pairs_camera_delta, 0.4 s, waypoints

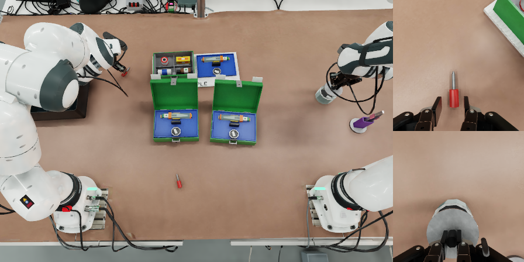R 631 -201 1060, 0 35 94, 99 11 -4, 17. L -376 -306 1166, 15 13 98, 83 53 -20, 35. Camera 1034, -1 -35 -94

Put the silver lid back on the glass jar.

R: position x=-4 y=+8 z=+1 rotation rx=+0.3 ry=+0.3 rz=+0.4 grip=-17 | L: position x=+0 y=+0 z=+0 grip=+1
